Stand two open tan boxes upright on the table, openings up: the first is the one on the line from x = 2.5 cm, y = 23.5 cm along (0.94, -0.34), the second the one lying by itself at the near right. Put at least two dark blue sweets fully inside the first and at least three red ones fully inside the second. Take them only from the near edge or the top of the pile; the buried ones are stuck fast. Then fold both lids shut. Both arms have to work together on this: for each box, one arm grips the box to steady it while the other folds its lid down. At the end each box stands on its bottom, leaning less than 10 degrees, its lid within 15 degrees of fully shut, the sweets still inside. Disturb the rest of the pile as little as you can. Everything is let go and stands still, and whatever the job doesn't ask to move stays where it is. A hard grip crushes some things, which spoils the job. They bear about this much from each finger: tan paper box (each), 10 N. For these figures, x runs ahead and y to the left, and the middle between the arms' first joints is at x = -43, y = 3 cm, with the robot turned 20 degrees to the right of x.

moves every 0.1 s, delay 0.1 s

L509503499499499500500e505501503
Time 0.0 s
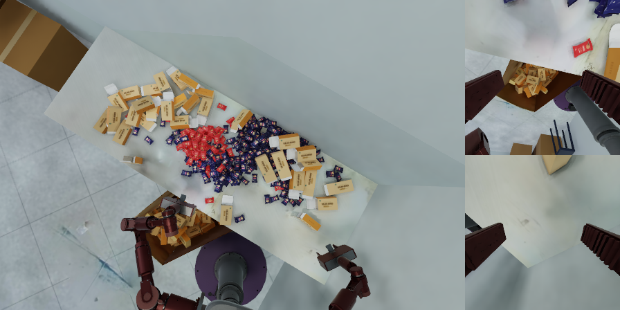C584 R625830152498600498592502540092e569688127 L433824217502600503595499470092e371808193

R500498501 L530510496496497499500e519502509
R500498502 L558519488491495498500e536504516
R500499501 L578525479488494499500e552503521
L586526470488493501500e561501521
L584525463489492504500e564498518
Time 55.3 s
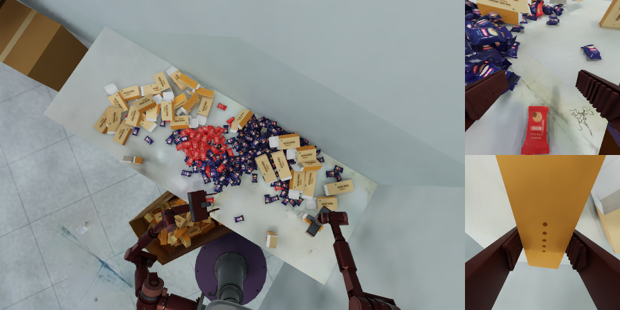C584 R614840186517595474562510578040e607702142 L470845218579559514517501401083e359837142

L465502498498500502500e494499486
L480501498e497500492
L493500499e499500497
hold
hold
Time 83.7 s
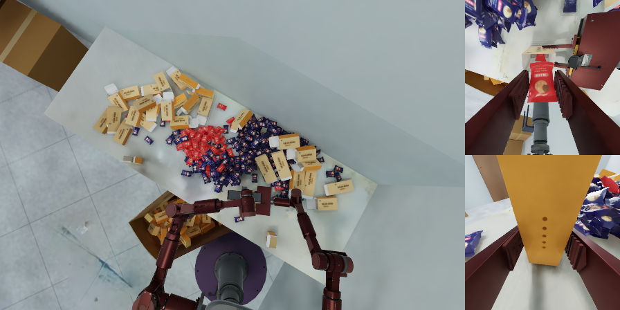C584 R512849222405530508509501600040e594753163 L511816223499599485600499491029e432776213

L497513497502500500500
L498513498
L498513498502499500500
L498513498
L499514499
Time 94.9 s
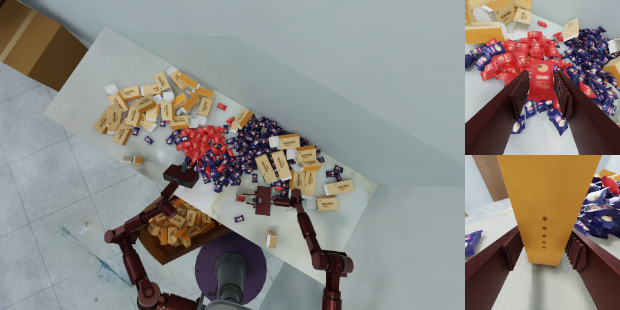C584 R512849222405530508509501600040e594753163 L447816272537570561593474473029e350804179

L520464477491501499500e520486529
L514472481494501500500e515488522
L508483488e509492512
L504493495e503497505
hold
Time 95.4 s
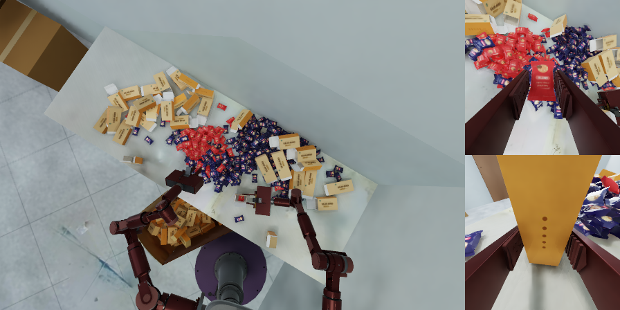C584 R512849222405530508509501600040e594753163 L453804264538575554592471475029e358799191

hold
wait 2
L506504500497500500500e506499505
L523514497490501499500e521498516
L545524490482501500500e540496528
L564528480475502502500e559489539
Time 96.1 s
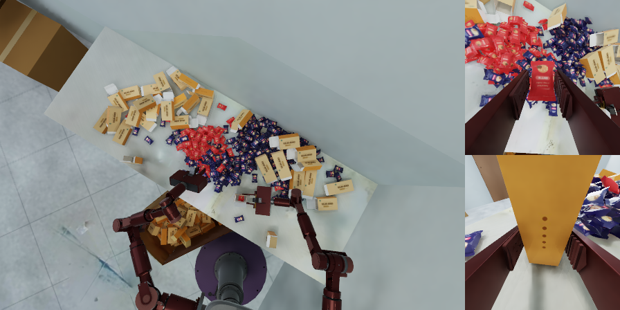C584 R512849222405530508509501600040e594753163 L466812260538585537592467480029e373796199

L576523470472504506500e574480542
L579514459472504510500e585470540
L575503450475504514500e589461532
L565493447478503517500e588454522
L552485450483502519500e582452511
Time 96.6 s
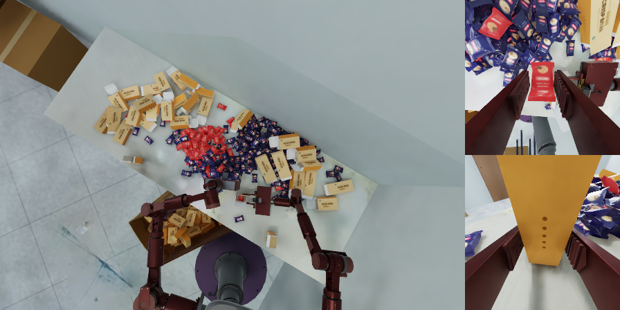C584 R512849222405530508509501600040e594753163 L502816237516598491598483490028e409781213

L539481457489501518500e570456502
L527482466493500514500e552465497
L515487480496500508500e531479496
L506494493499500503500e512492498
L501499499
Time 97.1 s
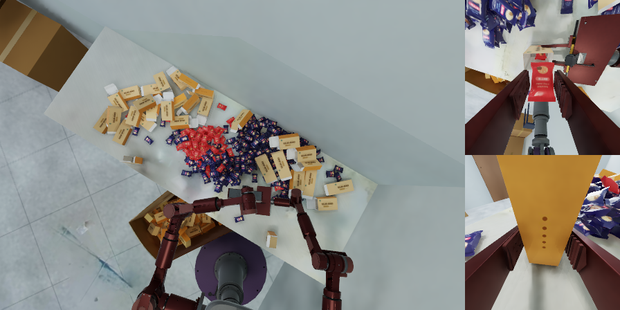C584 R512849222405530508509501600040e594753163 L512810224499598482600499490028e432768214

hold
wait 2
L499505499
L498510498
L497513498
L497513499
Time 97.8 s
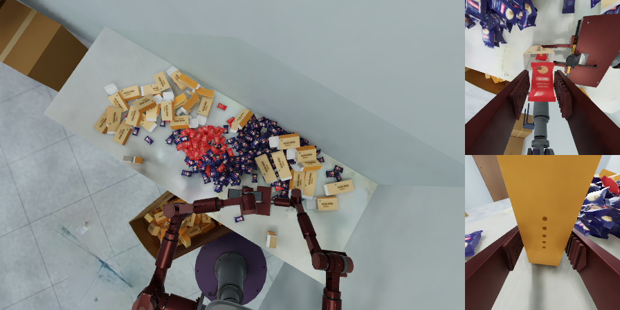C584 R512849222405530508509501600040e594753163 L511813224499598482600500490028e431769214

L497513499
L497512498500499500500
L497512498
L497513499
L497513499
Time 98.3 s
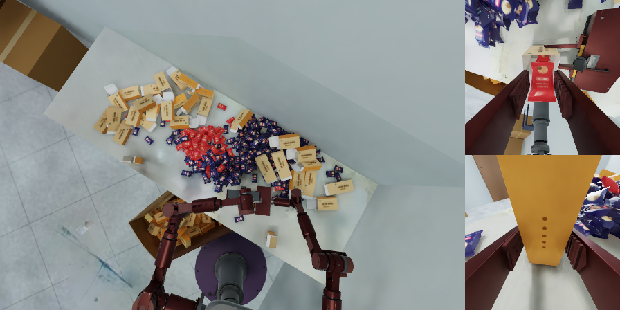C584 R512849222405530508509501600040e594753163 L510820223499598482600500491028e428774214

L498513499
L499513499
L499513499
L500513499
L500513499
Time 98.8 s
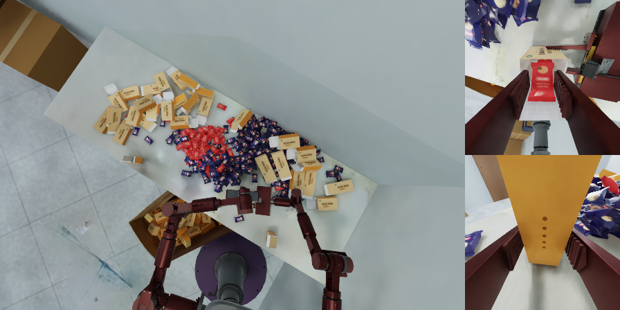C584 R512849222405530508509501600040e594753163 L509826223499598482600500492028e427778213

L500513500
L499513500
L500513500
L500513500
L500512500
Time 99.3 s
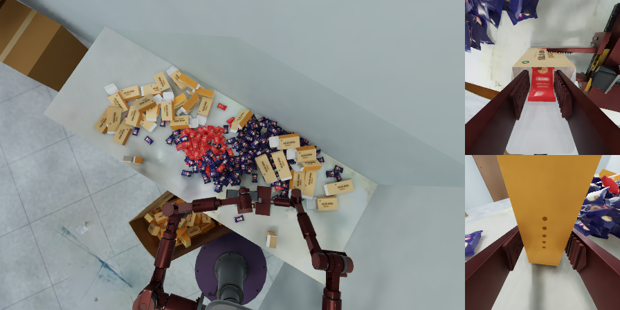C584 R512849222405530508509501600040e594753163 L509834223499598482600500492028e426781213

L499513500
L500510500
L500508500
L500505500
L500504499
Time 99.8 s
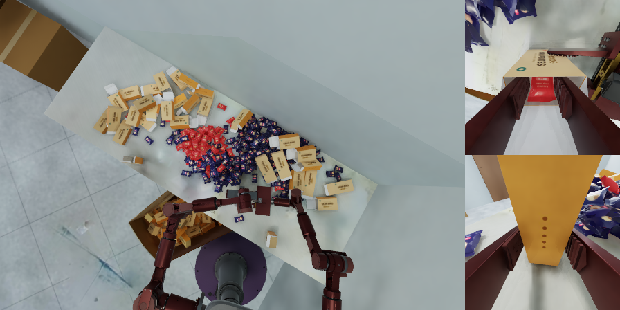C584 R512849222405530508509501600040e594753163 L509837223499598482600499491028e426783212

L500503500500499500514
L500502500500499500507
L500496500
L500489501
L500487501
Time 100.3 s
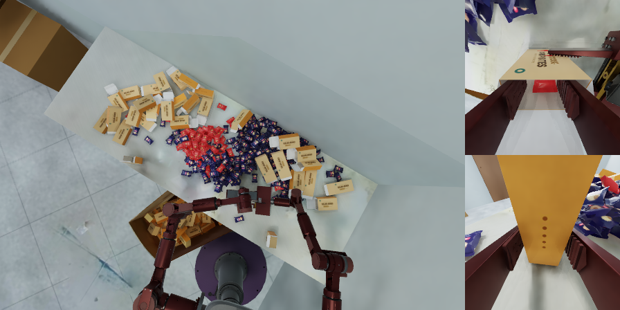C584 R512849222405530508509501600040e593753163 L509837223498598482600500492036e426783212

L500486501
L500487500
L501487501
L501486501
L500486501
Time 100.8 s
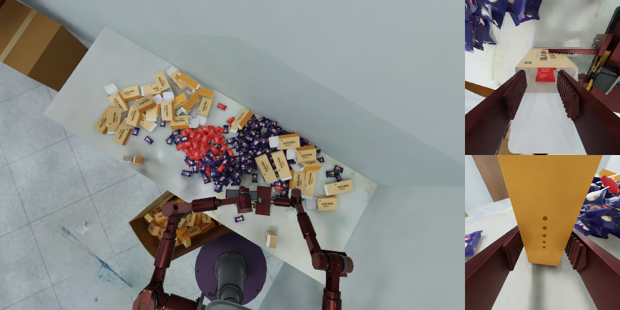C584 R512849222405530508509501600040e593753163 L509830224498598482600500492036e426779213

L500486501
L500487501
L501487500
L500486500
L500486501
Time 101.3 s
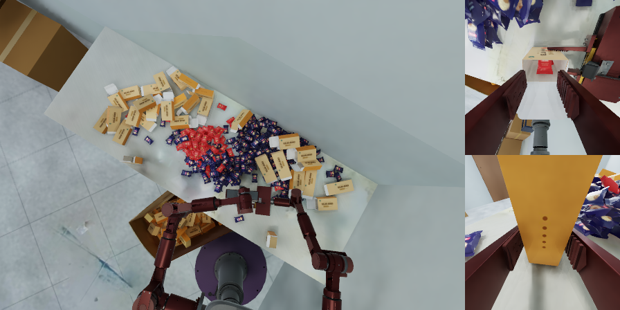C584 R512849222405530508509501600040e593753163 L509823224498598482600500492036e427776214

L500487501
L501487500
L501486500
L500486501
L500486501
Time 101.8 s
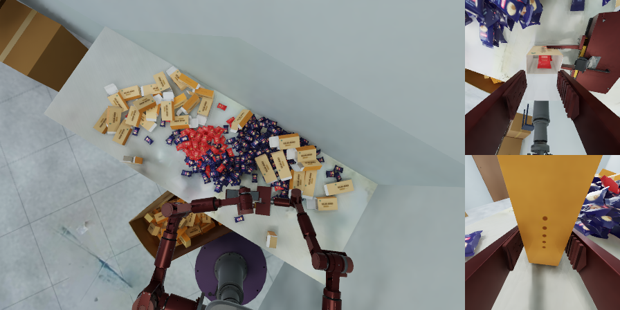C584 R512849222405530508509501600040e593753163 L509815224498598482600500492036e428772214

L500492500
L501498500
hold
hold
L499500495502500500500
L499500489503500500500
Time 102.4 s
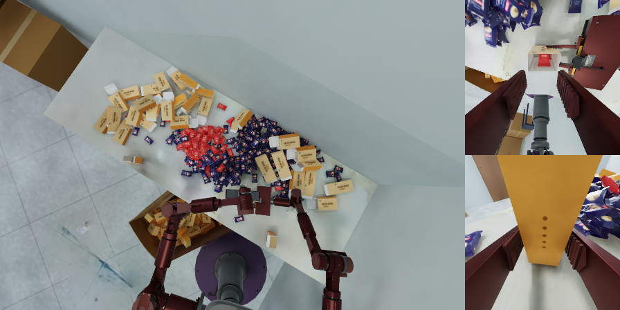C584 R512849222405530508509501600040e593753163 L509814224498599484600500493036e428771214

L499501487503501500500
L499501487503501500500
L499501487504500500500
L499501487504500499500
L499501487503500499500
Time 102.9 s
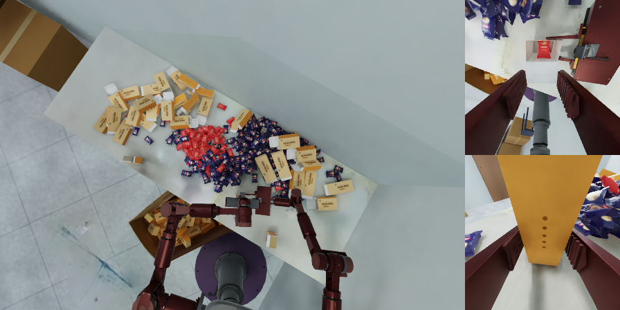C584 R512849222405530508509501600040e593753163 L509814216499599490600500492036e427772215

L498501488503500500500
L499501488503500500500
L499501487503500500500
L499503488
L499506489
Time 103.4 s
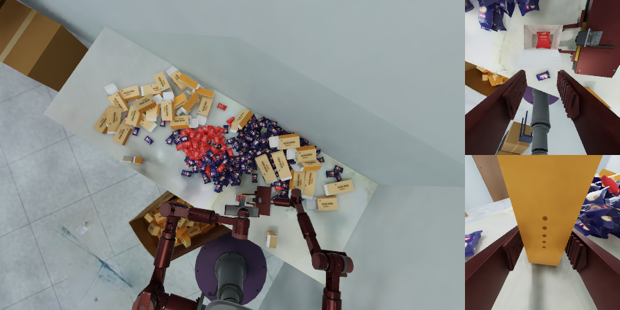C584 R512849222405530508509501600040e593753163 L508814209500600495600500492036e425774214

L499510493
L500513497
L500513501
L500513502
L500508507
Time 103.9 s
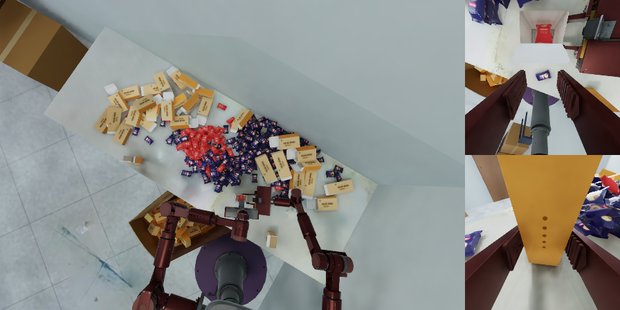C584 R512849222405530508509501600040e593753163 L508820208499600495600500492036e425776214

L501504511
L501500513
L501499513
L501499514
L501500514
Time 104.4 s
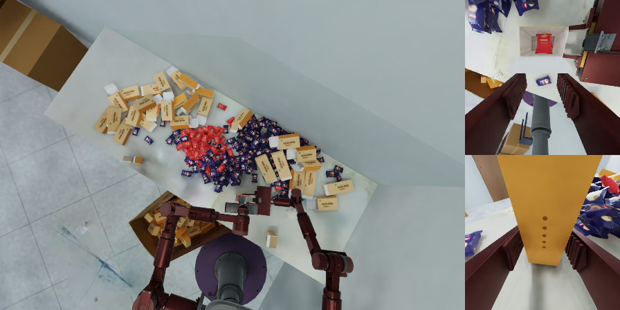C584 R512849222405530508509501600040e593753163 L509821214499600494600500492036e424777214

L501502513
L501503513
L501505512
L501507511
L501509509
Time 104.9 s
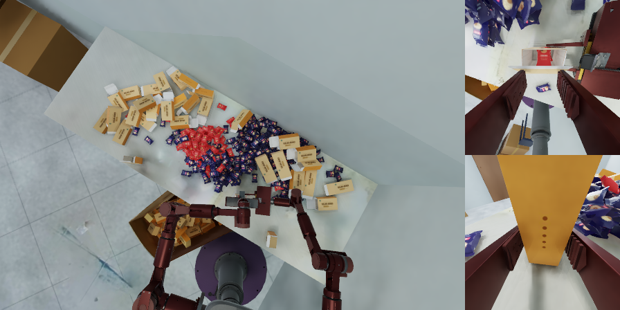C584 R512849222405530508509501600040e593753163 L509823221500600495600500492036e425777214

L500510508
L500512506
L500512505
L500508502
L500506501
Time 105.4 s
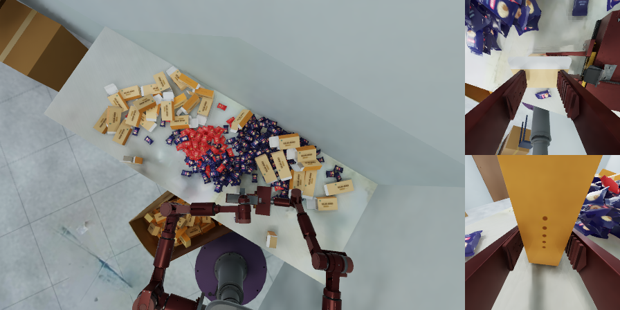C584 R512849222405530508509501600040e593753163 L509828224500600495600500492036e424778214

L500507500
L500506500
L500504500
L500503500
hold
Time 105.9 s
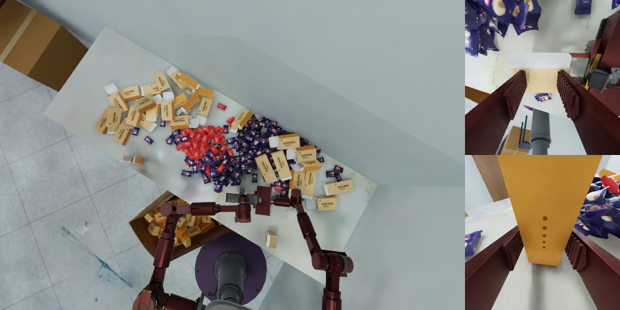C584 R512849222405530508509501600040e593753163 L509830224500600495600500492036e424779214

L500494500
L500488500
L500486499
L500486499
L500486499
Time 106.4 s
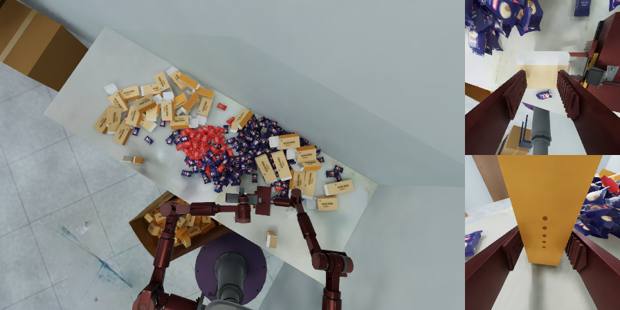C584 R512849222405530508509501600040e593753163 L509826224499600495600501492036e424777214

L500486499
L500492500
L500498500
hold
hold
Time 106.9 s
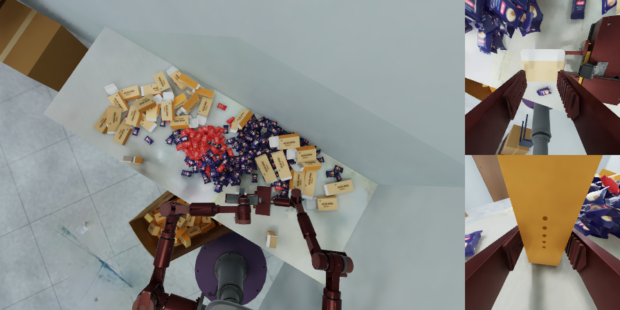C584 R512849222405530508509501600040e593753163 L509822224499600495600500492036e425775214

R500500500499500500516
R500500500499500499516
R499500500500500500505
hold
hold
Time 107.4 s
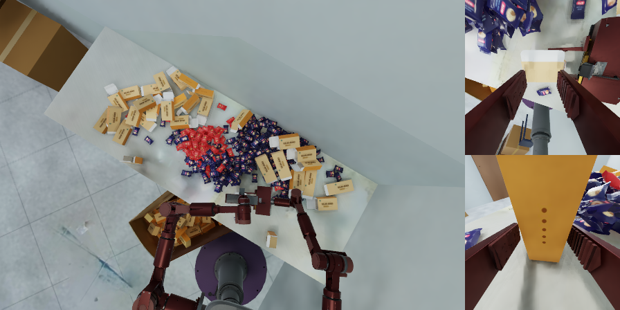C584 R513850222405531508509502600056e594753163 L509822224499600495600500492036e425775214

hold
R505497499 L500496500
R509495499 L500493500
R511494500 L501492501
R510494500 L501493501
R510494499 L500492500
R510494499 L500492500
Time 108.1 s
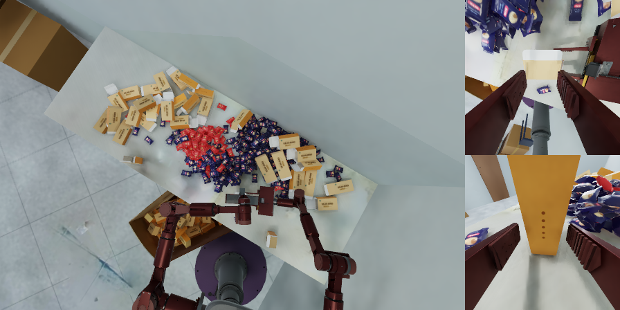C584 R517847221405531508510502600056e596751163 L509819224499600495600501492036e425773215

R506496500 L500496500
R506496500 L500496500
R509495499e510494499 L500493500
R509492499e511492498 L500492500
R506490500 L500492500
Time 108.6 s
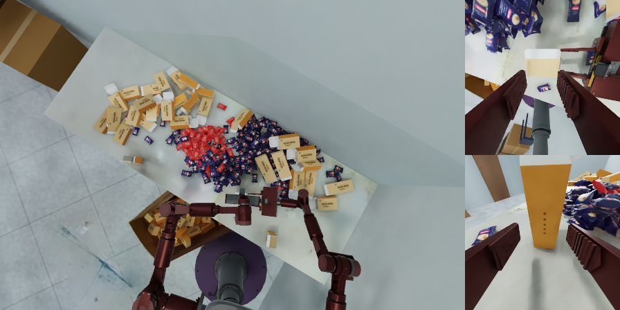C584 R522845220405531508509502600056e599747162 L509816224499600495600501492036e426771215

R505489500 L500492500
R504489500 L500492500
R504489500 L500492500
R504489500 L500492500
R503493500 L500496501
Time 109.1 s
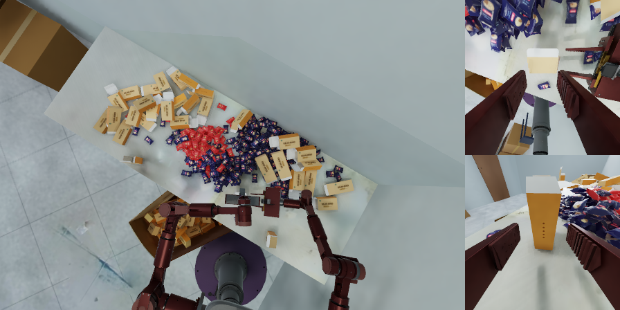C584 R524839221405531508509502600056e601743161 L509812224499600495600501492036e426769215

R501498500 L500499501
hold
hold
hold
hold
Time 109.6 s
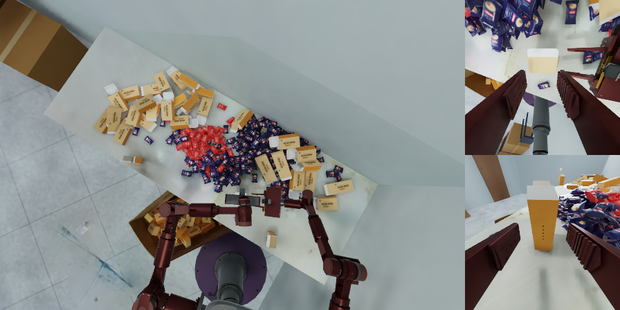C584 R524838221405531509509501600056e601742161 L509811224499600495600501492036e427769215

hold
hold
hold
hold
hold
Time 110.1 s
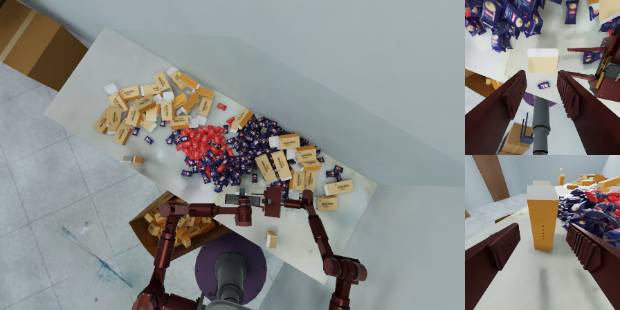C584 R524838221405531509509501600056e601742161 L509811224499600495600501492036e427769215

hold
hold
hold
hold
hold
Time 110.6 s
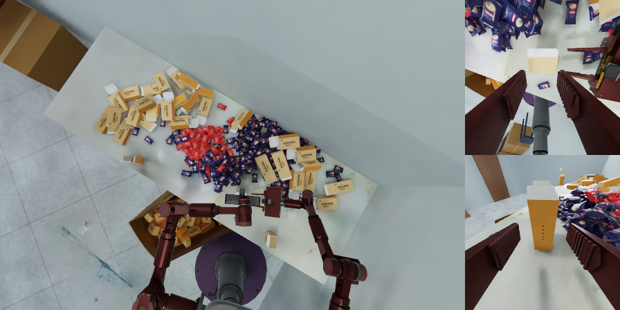C584 R524838221405531509509501600056e601742161 L509811224499600495600501492036e427769215

done
